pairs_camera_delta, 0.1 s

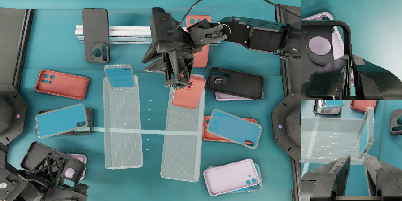R -7 -87 636, -72 25 64, -10 -96 25, 16. L -243 217 690, 4 29 96, -38 89 -26, 2. Camera 790, -2 -28 -96

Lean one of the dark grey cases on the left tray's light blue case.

R: position x=+13 y=+36 z=-15 rotation rx=+5.4 ry=-1.5 rz=-3.8 grip=+19 | L: position x=+23 y=-10 z=-30 rotation rx=-2.5 ry=+4.4 rz=+1.3 grip=-2
